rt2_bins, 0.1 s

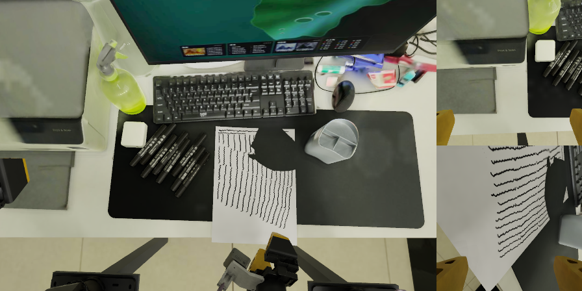R 129 -98 72, 74 -6 -67, 63 -29 72, 68. L 271 351 315, 47 1 -88, 0 -100 -1, 94. Camera 240 7 672, 19 2 -98, 3 -100 -2

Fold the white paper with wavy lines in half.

0 128 131 121 124 126 135 74 128 128 128 128 128 128 0
